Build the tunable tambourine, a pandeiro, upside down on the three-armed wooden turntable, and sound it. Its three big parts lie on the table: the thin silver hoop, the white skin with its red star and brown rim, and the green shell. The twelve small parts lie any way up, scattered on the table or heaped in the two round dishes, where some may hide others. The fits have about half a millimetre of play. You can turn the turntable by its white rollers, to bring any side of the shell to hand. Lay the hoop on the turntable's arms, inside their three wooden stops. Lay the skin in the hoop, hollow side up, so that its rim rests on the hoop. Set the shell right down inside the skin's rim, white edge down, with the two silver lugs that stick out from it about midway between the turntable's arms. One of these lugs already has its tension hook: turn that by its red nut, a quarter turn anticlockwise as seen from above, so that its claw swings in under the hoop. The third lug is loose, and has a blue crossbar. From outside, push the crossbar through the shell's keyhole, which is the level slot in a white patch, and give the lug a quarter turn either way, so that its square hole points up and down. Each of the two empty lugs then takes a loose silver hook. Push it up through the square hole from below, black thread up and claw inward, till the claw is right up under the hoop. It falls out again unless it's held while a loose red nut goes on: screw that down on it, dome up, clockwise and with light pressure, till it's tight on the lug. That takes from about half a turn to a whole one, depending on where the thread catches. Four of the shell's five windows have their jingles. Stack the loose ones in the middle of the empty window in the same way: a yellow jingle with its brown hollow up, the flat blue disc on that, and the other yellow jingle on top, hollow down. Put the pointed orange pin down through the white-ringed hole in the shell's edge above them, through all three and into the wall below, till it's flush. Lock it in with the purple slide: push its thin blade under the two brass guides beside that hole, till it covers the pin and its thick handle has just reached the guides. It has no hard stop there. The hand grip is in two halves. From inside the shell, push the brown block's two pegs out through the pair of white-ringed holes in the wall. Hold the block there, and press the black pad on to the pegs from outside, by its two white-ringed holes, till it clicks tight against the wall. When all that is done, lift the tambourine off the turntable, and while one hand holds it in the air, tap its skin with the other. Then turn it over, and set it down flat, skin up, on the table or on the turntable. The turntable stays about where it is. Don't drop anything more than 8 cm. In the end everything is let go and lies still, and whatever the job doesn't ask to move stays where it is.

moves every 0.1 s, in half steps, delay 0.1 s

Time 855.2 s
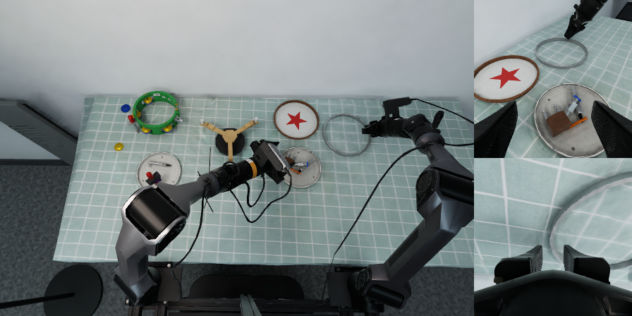C568 R616709367490587549401499483026 L533688332578540549553500415075

R504516500
R504520500
R504522500
R503518496
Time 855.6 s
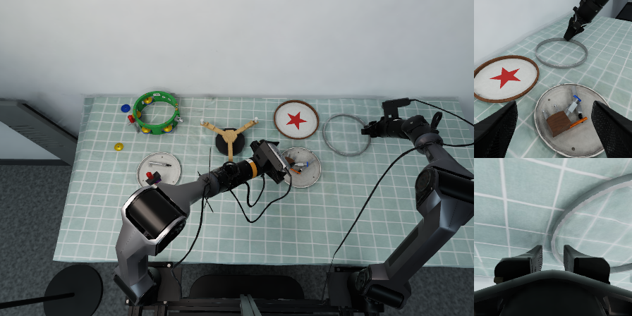C568 R616711368491586550401499483026 L533688332578540549553500415075

R503512496
R503508496
R503506496
R503506496
R503506496
R503506496
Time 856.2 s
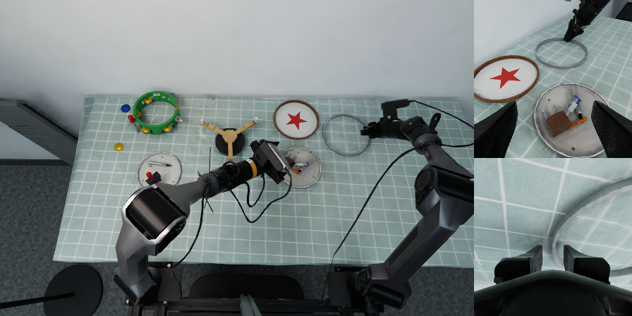C568 R616712368491586550401499483026 L533688332578540549553500415075

R501504497
hold
hold
R500500500498500501482
